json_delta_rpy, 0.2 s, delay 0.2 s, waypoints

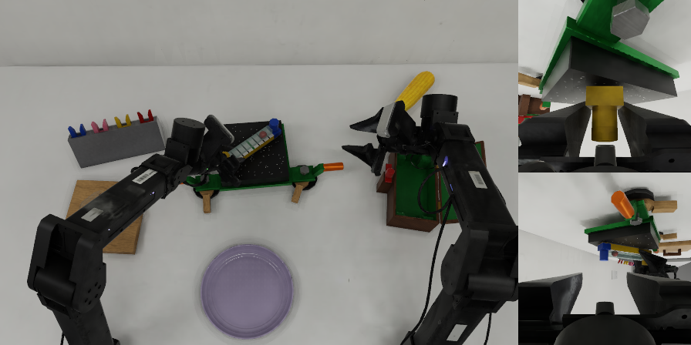R 457 -203 151, 35 83 -44, -92 39 0, 53. L 454 54 82, 50 -57 -65, 77 64 3, 32. Camera -18 -20 885, 47 2 -88, 1 -100 -2

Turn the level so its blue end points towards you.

{"right": {"position": {"x": -0.5, "y": -0.2, "z": 0.3}, "rotation": {"roll": 0.0, "pitch": -0.1, "yaw": 0.2}}, "left": {"position": {"x": 5.3, "y": -1.1, "z": 8.8}, "rotation": {"roll": -0.6, "pitch": -0.9, "yaw": -16.9}, "grip": 0.00}}
